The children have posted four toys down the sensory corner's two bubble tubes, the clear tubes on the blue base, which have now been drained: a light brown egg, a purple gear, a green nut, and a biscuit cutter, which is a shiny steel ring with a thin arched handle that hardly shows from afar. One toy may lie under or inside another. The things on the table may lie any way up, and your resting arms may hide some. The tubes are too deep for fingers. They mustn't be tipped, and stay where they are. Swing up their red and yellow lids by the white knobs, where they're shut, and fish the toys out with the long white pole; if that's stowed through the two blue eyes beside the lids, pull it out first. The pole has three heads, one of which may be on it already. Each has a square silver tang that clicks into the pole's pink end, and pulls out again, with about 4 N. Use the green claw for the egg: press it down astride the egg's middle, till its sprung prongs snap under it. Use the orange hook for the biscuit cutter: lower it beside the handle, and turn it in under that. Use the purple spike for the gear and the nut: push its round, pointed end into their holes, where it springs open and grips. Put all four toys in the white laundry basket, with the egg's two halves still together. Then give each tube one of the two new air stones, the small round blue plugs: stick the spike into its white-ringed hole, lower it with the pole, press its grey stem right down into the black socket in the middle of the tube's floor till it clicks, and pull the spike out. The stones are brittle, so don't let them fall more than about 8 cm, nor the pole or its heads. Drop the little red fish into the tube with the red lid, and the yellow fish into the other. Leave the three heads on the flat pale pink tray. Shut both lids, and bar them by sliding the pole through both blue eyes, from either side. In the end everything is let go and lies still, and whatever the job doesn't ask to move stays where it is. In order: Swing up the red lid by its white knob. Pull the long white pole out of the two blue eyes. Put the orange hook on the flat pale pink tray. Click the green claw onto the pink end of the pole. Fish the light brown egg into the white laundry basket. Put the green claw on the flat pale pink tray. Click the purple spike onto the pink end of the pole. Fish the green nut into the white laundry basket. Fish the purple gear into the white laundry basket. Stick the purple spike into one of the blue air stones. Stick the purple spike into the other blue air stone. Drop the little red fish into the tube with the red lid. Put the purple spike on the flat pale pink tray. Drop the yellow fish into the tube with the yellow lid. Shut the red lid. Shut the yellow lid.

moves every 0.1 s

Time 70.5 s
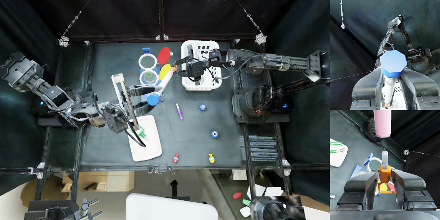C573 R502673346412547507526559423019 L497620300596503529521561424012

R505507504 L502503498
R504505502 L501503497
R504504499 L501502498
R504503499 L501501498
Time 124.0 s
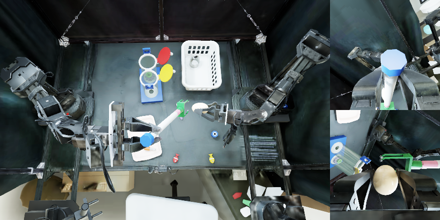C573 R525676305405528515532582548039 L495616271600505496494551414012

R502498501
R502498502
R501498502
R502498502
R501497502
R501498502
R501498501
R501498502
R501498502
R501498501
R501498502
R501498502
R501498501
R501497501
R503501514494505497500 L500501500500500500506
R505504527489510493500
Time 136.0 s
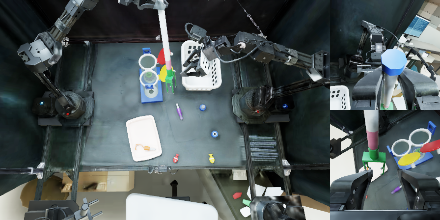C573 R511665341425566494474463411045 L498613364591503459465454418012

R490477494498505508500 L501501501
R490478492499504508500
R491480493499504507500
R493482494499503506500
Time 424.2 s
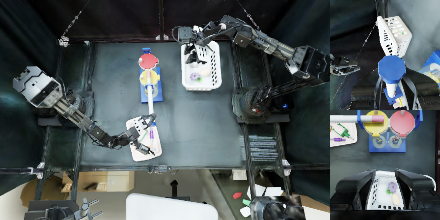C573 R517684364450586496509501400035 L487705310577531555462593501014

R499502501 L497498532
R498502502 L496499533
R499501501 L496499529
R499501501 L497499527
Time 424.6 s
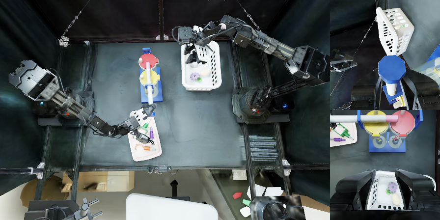C573 R517684364450586496509501400035 L487705320577531556462593501014

R499501501 L497499523
R499501501 L497499522
R499501501 L497499520
R499502501 L497500517
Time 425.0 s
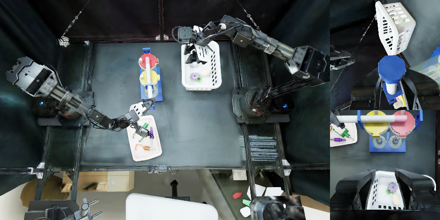C573 R517684364450586496509501400035 L486705326577531555463593501014

R499501502 L497499513
R499502501 L497500512
R499502501 L497499511
R499501501 L497500511
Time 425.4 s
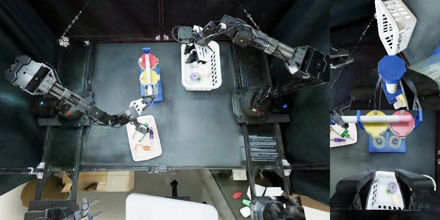C573 R517684364450586496509501400035 L486705330578531555463593501014

L497500511
R499502500 L497500509
R499502500 L497500506
L498500504
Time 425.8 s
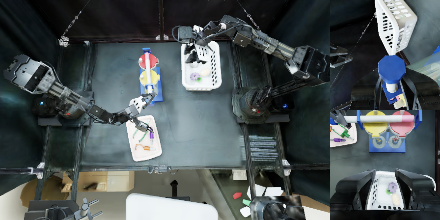C573 R517684364450586496509501400035 L486705332578531555463593501014

R499502500 L497499503
L498500503
L498499502
L497500503
L497500503
L497500502
L498500503
L498500502
L497500502
L498499502
L498500502
L498499502
L497500502
L497500507
L497500510
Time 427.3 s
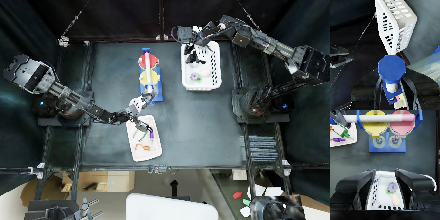C573 R517684364450586496509500400035 L485705332578531555463593501014

L497501513
L497500513
L497500512
L497500511
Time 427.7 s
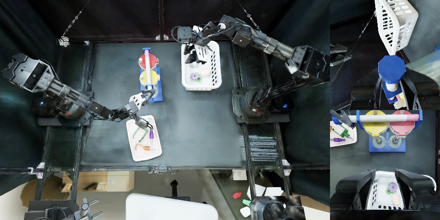C573 R517684364450586496509500400035 L485705335578531555463593501014

L497500509
L497500510
L497501510
L497500509
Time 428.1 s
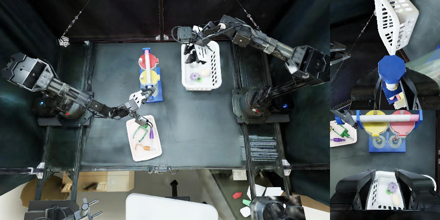C573 R517684364450586496509500400035 L485705338578531555463593501014

L497500507
L498500505
L497501503
L497500504
L497501504
L497500503
L498501503
L498501503
L498500503
L497500503
L498501503
L498500503
L497501503
L497501504
L497501506
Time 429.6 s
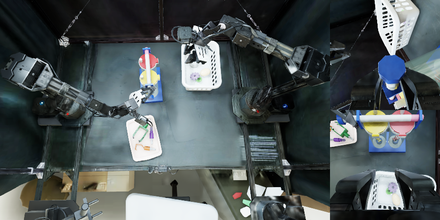C573 R517684364450586496509500400035 L485705339578531555463593501014

L497501506500499501537
L498500506500499500537
L497501506500498501528
L496503506499498501508
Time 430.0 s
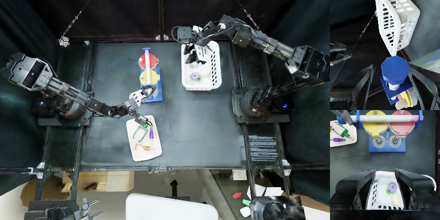C573 R517684364450586496509500400035 L485704338579530554463593502049

L496502506
L497502507
L497502507
L487498499
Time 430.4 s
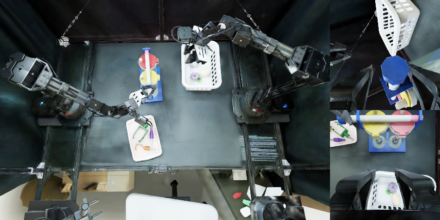C573 R517684364450586496509500400035 L485704338578530554463593502049

L477494493
L470492487
L469492483
L468493483
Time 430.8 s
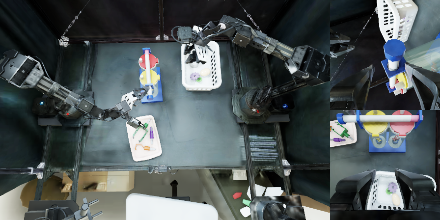C573 R517684364450586496509500400035 L476700334578530556463593501049

L470494486
L474496490
L479497493
L482498495
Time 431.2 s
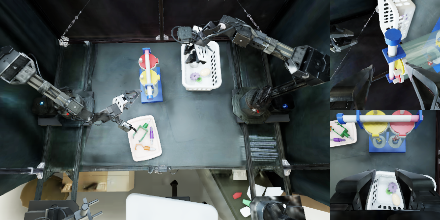C573 R517684364450586496509500400035 L469697330578530556464593500049

L485500496
L487501497
L489501497
L490502497
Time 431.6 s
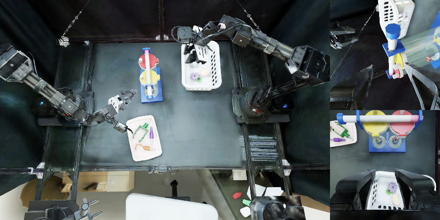C573 R517684364450586496509500400035 L465695329577530556464593500049

L490502497
L490503497
L492503497
L495504498
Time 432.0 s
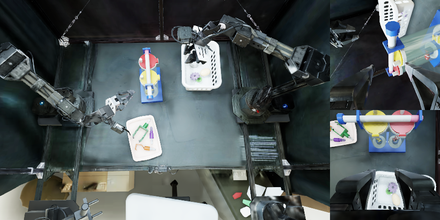C573 R517684364450586496509500400035 L463694328577530556464593500049

L497505499
L497505500
L498505500
L498505500
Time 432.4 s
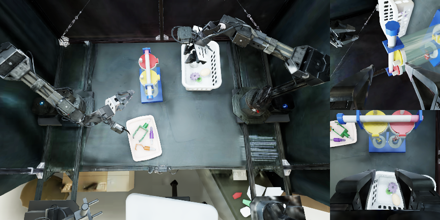C573 R517684364450586496509500400035 L462694328577530556464593500049

L498505500
L497505500
L498505500
L498505499
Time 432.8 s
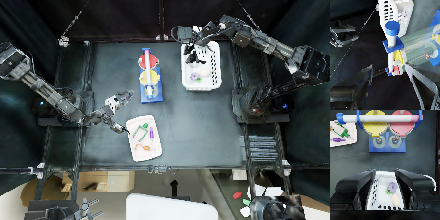C573 R517684364450586496509500400035 L462694328577530556464593500049

L498505500
L498505499
L498505499
L498505499
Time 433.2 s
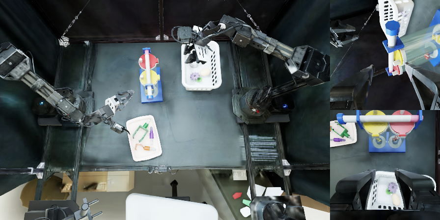C573 R517684364450586496509500400035 L462694328577530556464593500049

L498505500
L498506500
L498505499
L498505499
L498505499
L498505499
L498505500
L498505499
L498505499
L498505499
L498505499
L498505500
L498505499
L498505499
done
